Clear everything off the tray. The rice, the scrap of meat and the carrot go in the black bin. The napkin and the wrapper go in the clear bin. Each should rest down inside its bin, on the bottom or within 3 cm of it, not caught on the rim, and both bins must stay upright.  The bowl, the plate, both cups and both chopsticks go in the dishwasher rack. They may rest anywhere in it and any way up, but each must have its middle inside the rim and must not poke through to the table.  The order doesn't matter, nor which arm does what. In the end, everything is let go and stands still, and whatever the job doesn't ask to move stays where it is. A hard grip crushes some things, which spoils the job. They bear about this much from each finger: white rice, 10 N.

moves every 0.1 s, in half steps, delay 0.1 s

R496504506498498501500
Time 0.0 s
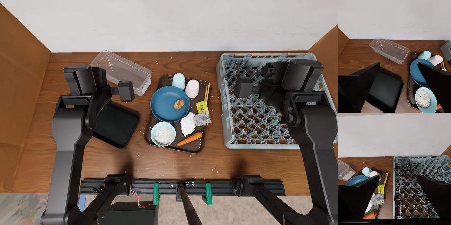C569 R566620330498562578600501501086 L443624330500566576600497502087

R486512521493496499500
R467528541488490499500
R449544559483486497500
R434562569479484497500
R418576573475480495500
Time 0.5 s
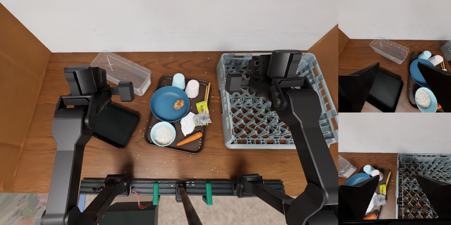C569 R558627339493570571600501508086 L443624330500566576600497502087

R411592572474478493500
R405600564474478493500
R406606553474480493500
R411604541478480493500
R422594528481484494500
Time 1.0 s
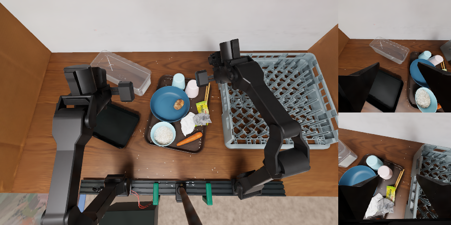C569 R536652354487585551597499526086 L443624330500566575600497502087

R441572517487488496500
R462542508492492497500
R487516505
hold
hold
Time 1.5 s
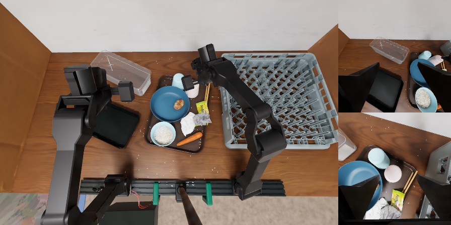C569 R526666356486589542594499534086 L443624330500566575600497502087

hold
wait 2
R495508503500498500492
R487518505500498500492
R481526503500496500495
R482526500500496500505
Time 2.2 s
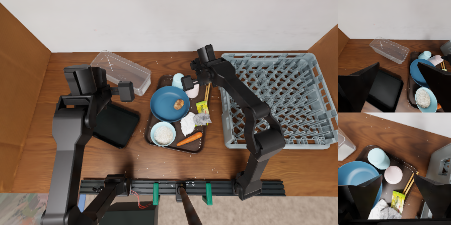C569 R524668357485589543594499535076 L443624330500566575600497502087

R483526502
R489518501
R495520503
R496524506
R496530506
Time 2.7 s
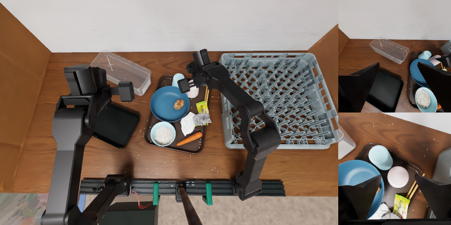C569 R521672357484589542593499537078 L443624330500566575600497502087

R496530505
R497524504
R499512503500500500470
R500502500500500500470
R500502500500500500484
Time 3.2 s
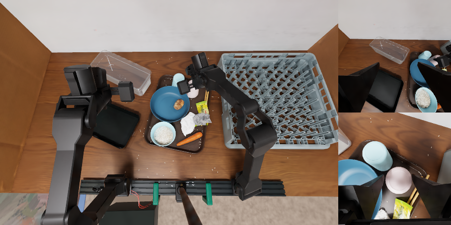C569 R521678358484589542593499536060 L443624330500566575600497502087

R500502500500500500493
R500498500500500500493
R501502497499500498493
R505470497
R511438499
R513420498
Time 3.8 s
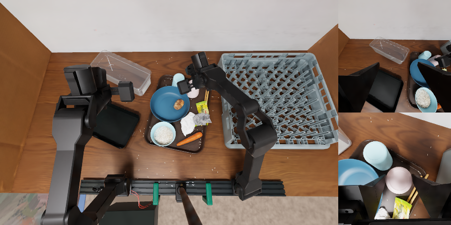C569 R521676358485590542593499536056 L443624330500566575600497502087

R512420501
R535416498501516502490
R555414494499530503490
R565412491499538503490
R565412491500538500490
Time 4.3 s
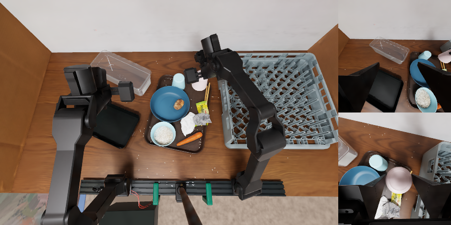C569 R530655358490590543597500524056 L443624330500566575600497502087

R538446494500522500504
R513478498501508502500
R498500501500500500490
hold
hold
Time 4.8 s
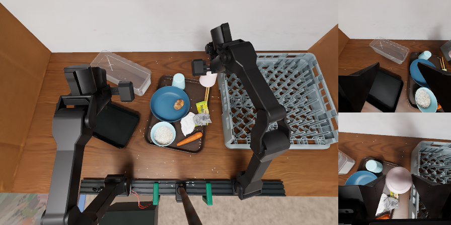C569 R536646358496590544599499511056 L443624330500566575600497502087

R501498502502500499504
hold
R500500500500500500490
hold
hold
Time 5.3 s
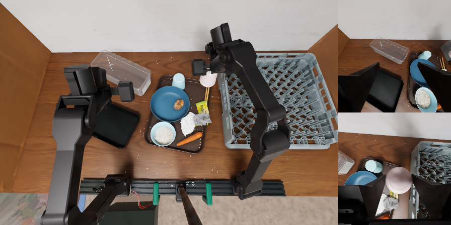C569 R536646358496589544599499511056 L443624330500566575600497502087

R500500500500500500504
hold
R520502503500506500490
R569506512500520500490
R635510519500542500490
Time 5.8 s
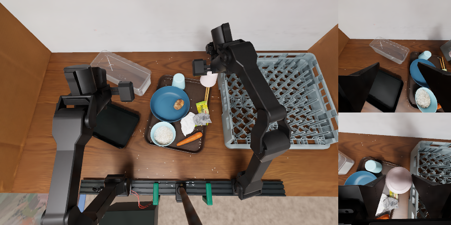C569 R539646358497590544600499508056 L443624330500566575600497502087

R689518514500560500504
R716520498501568502500
R719520476501568502490
R697518460500562500490
R655514457500552500490
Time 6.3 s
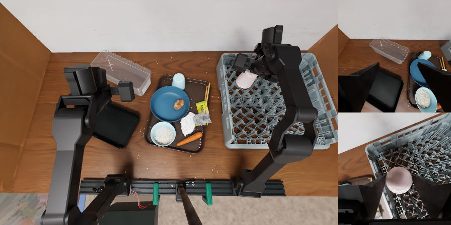C569 R587651358519590540591500458056 L443624330500566575600497502087

R596508469500532500504
R538502487501514502500
R507500496500502500490
hold
hold
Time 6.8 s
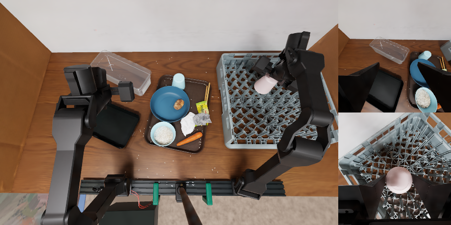C569 R604652353527590535580500440056 L443624330500566575600497502087

R500498500500500500504
hold
R497508495502498499490
R498522487
R496526484500496500490
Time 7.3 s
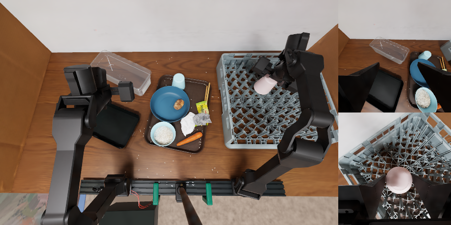C569 R604653353527589536581500441056 L443624330500566575600497502087

R500526491498498501504
R499528498
R500530500500500500490
R500532500
R501532502
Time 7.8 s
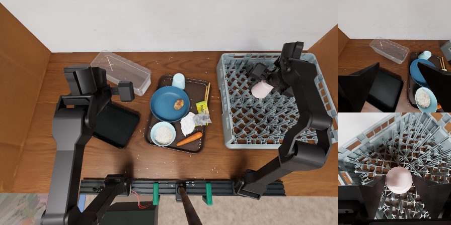C569 R604660351526589536581500442056 L443624330500566575600497502087

R501528502500500500504
R498524501
R498524501500500500490
R500528500
R500532500
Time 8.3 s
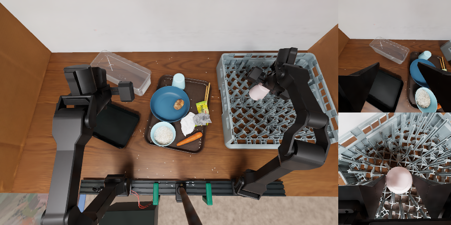C569 R604666351526589537581500442056 L443624330500566575600497502087

R501530502498500501504
R501532502
R498530501500500500490
R498524501
R500512500500500500516
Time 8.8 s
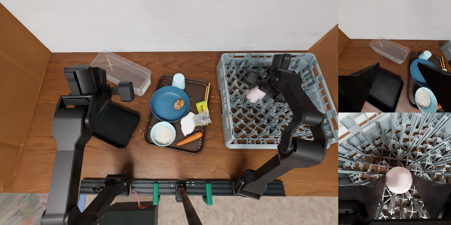C569 R604674351526589536581500442056 L443624330500566575600497502087

R500504500500500500517
R500502500500500500512
hold
hold
hold
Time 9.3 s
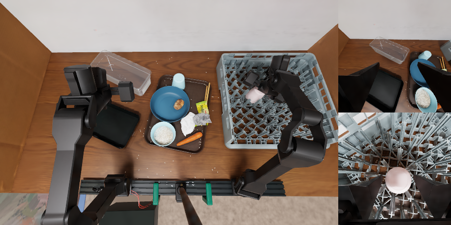C569 R604675351526589537581500442071 L443624330500566575600497502087

hold
R496456493
R494410488
R495426494
R497474499
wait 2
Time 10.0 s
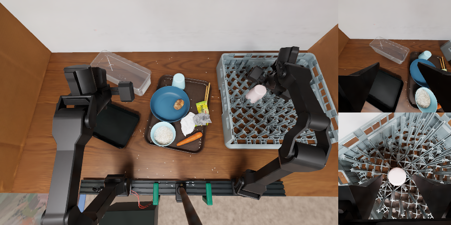C569 R603663350526589537581500442071 L443624330500566575600497502087

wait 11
R488500508498494501500
R454498533500482500500
R404498558500464500500
R352498575500446500500
R309498579499434498500
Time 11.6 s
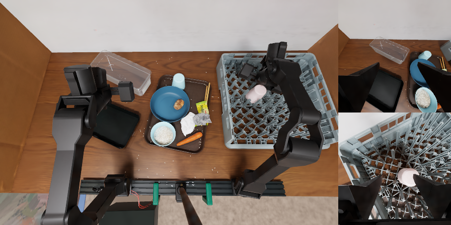C569 R590663358520589540590499456071 L443624330500566575600497502087

R277502569499428498500
R255504548500424500500
R253508522502426499500
R263510497502430499500
R296510478502440499500
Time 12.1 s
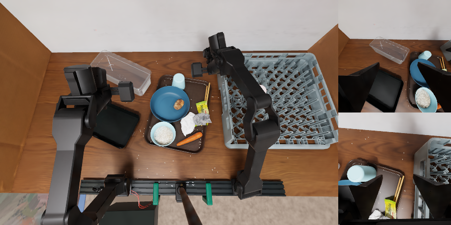C569 R538665369495590544599499512071 L443624330500566575600497502087

R347508472502454499500
R407502480503472501500
R464502491500490500500
R496502500
hold
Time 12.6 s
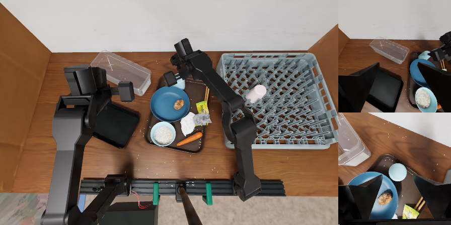C569 R504667363481589541589499545071 L443624330500566575600497502087

hold
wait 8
R498510505504500503506
R495520512507500505506
R493526513510498506500
R496526513509500504500
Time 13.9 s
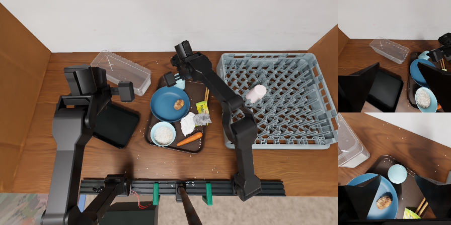C569 R504670365480588544589499545078 L443624330500566575600497502087

R494526510509500504500
R496526509
R499530507
R499528507
R496530506
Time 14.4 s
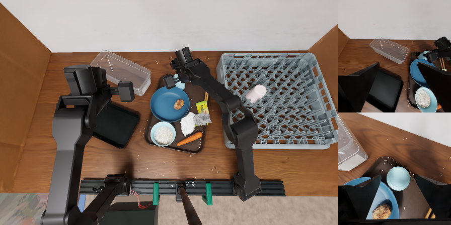C569 R503676367477585548589499545078 L443624330500566575600497502087

R496524506
R498512501497500499471
R501502502499500498471
R501498502500500500485
R500502500500500500492
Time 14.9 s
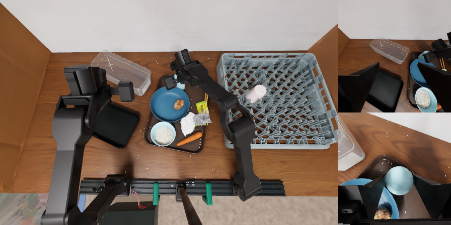C569 R502680368477585547589499545057 L443624330500566575600497502087

R502502499500500500492
R502502499500500500492
R501468502
R502438504
R505420504
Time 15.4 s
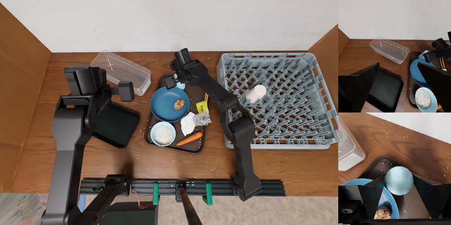C569 R503677368478585547590499545057 L443624330500566575600497502087

R505420504
R521428498500514500490
R540436495501530502490
R547444492498538501490
R548440493499538503490
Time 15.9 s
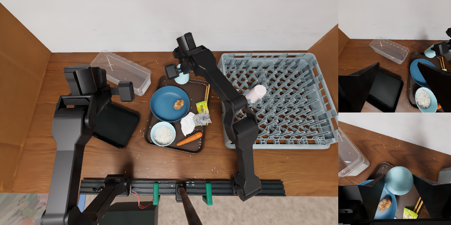C569 R507659369483585550594499533057 L443624330500566575600497502087

R531462495500522500490
R510486497500506500490
hold
hold
hold
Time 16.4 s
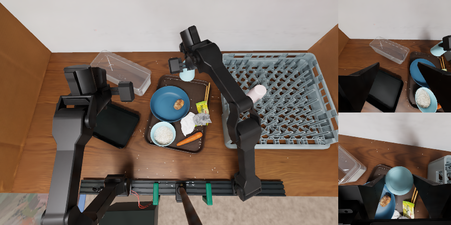C569 R512652368490585552598499520057 L443624330500566575600497502087

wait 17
R512498505500504500490
R546498515500510500490
R599500528500520500490
R647500533500528500490
R686496531500534500490
R714498519499540498490
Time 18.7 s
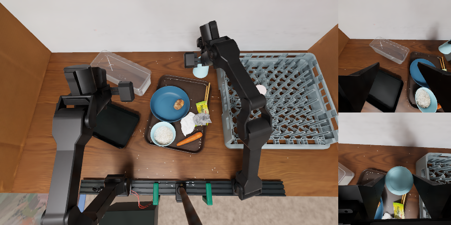C569 R534651374498585553600500505057 L443624330500566575600497502087

R733498500500544500490
R742498478500546500490
R738502455498546501490
R725500435498544501490
R703500423500542500490
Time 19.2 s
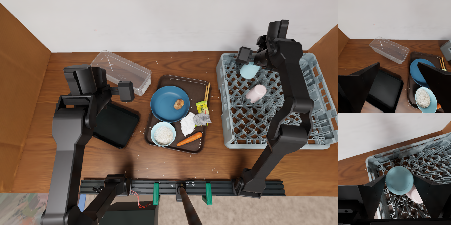C569 R593651370518585549594499467057 L443624330500566575600497502087

R674504418499538498490
R638502423499532498490
R598502437500522500490
R556502460500514500490
R521500485
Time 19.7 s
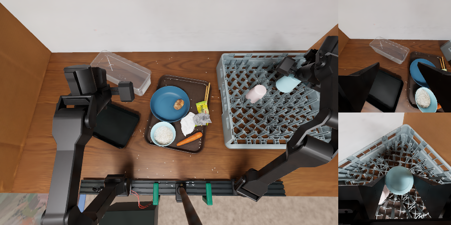C569 R629650353531585543582499442057 L443624330500566575600497502087

R503502496
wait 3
R499512498
R500524496
R498530496
R496532497
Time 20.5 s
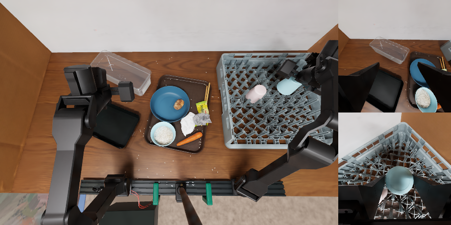C569 R630653352531585542581499442057 L443624330500566575600497502087

R498522496
R499522498
R499526498
R502530499
R500532500
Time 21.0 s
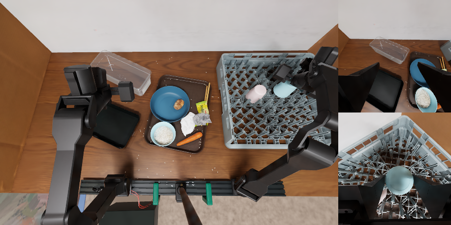C569 R630660351531585543581499442057 L443624330500566575600497502087

R502532499
R500532500
R502526499
R500524500
R500528500
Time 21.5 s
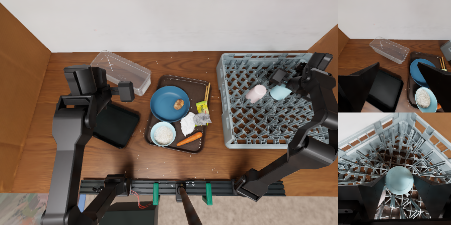C569 R630666351532585543581499442057 L443624330500566575600497502087

R501532502
R503534501
R502532499
R500534500
R501524502
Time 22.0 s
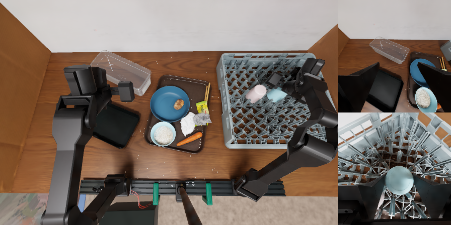C569 R630674352532585543581499442057 L443624330500566575600497502087

R500514500498500501515
R499504498498500501515
R500500500500500500511
hold
hold
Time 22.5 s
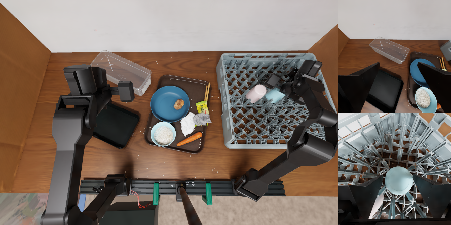C569 R630676352531585542581499442071 L443624330500566575600497502087

hold
hold
R498456492
R491410487
R471400488494490510469
R452418489488482520469
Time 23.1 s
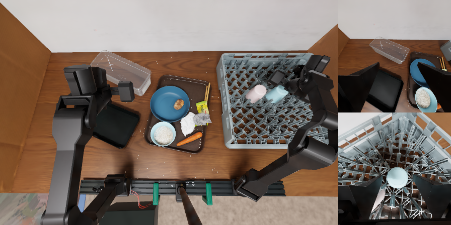C569 R629665350530586542582499442064 L443624330500566575600497502087

R443430484483476524482
R444430486483476524500
R442430487483476524500
R442432487483476524500
R467460492489484514500
